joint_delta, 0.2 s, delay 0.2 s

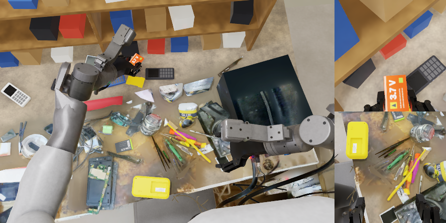R joints 7 58 -32 -132 17 46 47, 257 -66 190, 9 64 -76, 99 -14 0, 72. L joints -30 29 32 -77 -20 44 -26, 577 142 103, 55 -44 -71, -63 -78 0, 32. Camera 132 83 931, 31 -3 -95, -11 -99 0

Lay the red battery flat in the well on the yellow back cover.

R499500500500500500501501 L522533507469507466480494
